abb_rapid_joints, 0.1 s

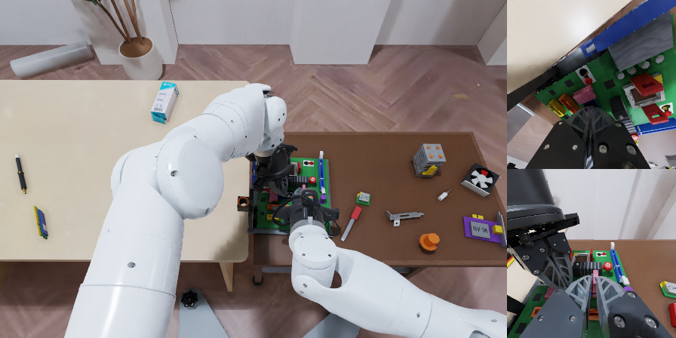R joints -64 -62 20 -104 61 11 -69, 470 -39 66, 87 0 -49, 1 -100 1, 7. L joints -1 -92 59 -40 113 15 64, 482 11 49, -22 -26 -94, 86 -51 -6, 0. Camera 85 64 814, 51 3 -86, 5 -100 0
T_ROB_R: MoveAbsJ [-63.6,-62.0,20.4,-104.5,61.4,10.6,-68.6], vmax, fine, tool0;
T_ROB_R: g_MoveTo 6.6;
T_ROB_L: MoveAbsJ [-1.1,-91.8,59.2,-39.7,113.0,14.9,63.8], vmax, fine, tool0;
T_ROB_L: g_MoveTo 0.0;

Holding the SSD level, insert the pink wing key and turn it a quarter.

T_ROB_R: MoveAbsJ [-64.2,-62.0,20.8,-104.6,60.9,10.6,-68.6], vmax, fine, tool0;
T_ROB_R: g_MoveTo 0.0;
